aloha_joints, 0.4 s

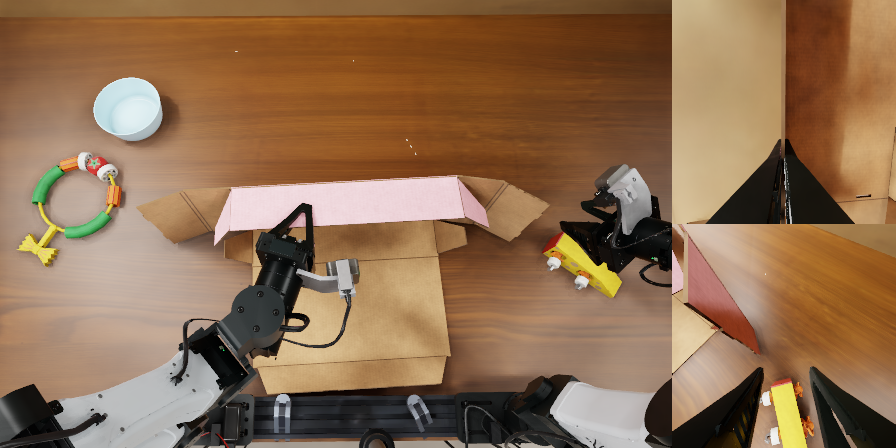R joints -42 89 51 -43 -43 -77, 286 -342 117, 53 45 -72, 63 -78 -2, 48. L joints -46 72 9 55 -31 84, 276 71 177, 95 -30 -13, -14 -1 -99, 3. Camera 65 30 788, 30 0 -95, -1 -100 0
[-0.810, 1.260, 0.151, 0.966, -0.538, 1.461, 0.03, -0.725, 1.547, 0.889, -0.743, -0.754, -1.336, 0.52]

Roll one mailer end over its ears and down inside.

[-0.810, 1.260, 0.151, 0.966, -0.538, 1.460, 0.00, -0.517, 1.575, 0.867, -0.508, -0.734, -1.059, 0.52]
